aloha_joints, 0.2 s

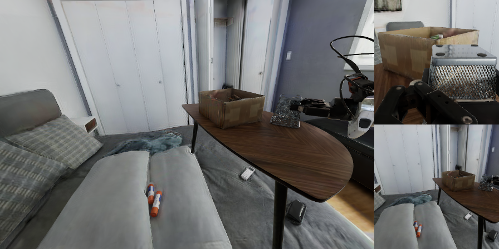R joints -7 14 -34 -143 105 87 27, 531 -113 78, 79 62 0, 62 -79 0, 78. Camera 130 441 257, 87 -27 -41, -31 -95 -4
[-0.118, 0.240, -0.589, -2.490, 1.836, 1.516, 0.474, 0.89]

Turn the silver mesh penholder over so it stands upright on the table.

[-0.114, 0.228, -0.591, -2.492, 1.834, 1.523, 0.480, 0.57]
